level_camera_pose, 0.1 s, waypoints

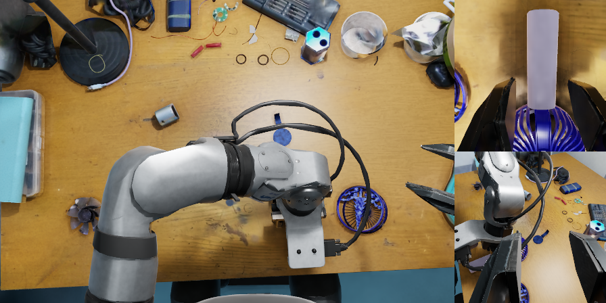R 187 470 38, -85 38 36, 38 -3 92, 39. L 68 684 -27, 2 94 -35, -100 0 -6, 42. Camera 714, -6 99 12, 100 6 0
R547618259415538536538497592039 L517671243502594465400500494042

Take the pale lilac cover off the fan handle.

R547618260415538536538496592038 L517671243502594466400500494020
